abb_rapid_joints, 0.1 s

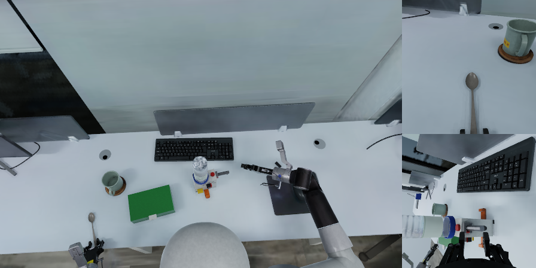R joints 20 60 -19 -91 122 55 -3, 482 -210 179, 43 80 -42, 11 -51 -85, 29. L joints -4 100 92 -116 -88 -55 25, 203 515 24, 77 27 -58, 33 -94 0, 28. Camera 55 -5 1252, 50 0 -87, -4 -100 -2
T_ROB_R: MoveAbsJ [19.9,59.9,-19.2,-90.5,122.0,55.1,-3.0], vmax, fine, tool0;
T_ROB_R: g_MoveTo 28.9;
T_ROB_L: MoveAbsJ [-4.2,100.4,91.8,-115.7,-87.8,-55.4,25.1], vmax, fine, tool0;
T_ROB_L: g_MoveTo 28.3;

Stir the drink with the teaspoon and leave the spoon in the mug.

T_ROB_R: g_MoveTo 30.0;
T_ROB_L: MoveAbsJ [-4.7,99.4,91.1,-114.1,-88.4,-54.6,24.2], vmax, fine, tool0;
T_ROB_L: g_MoveTo 27.8;
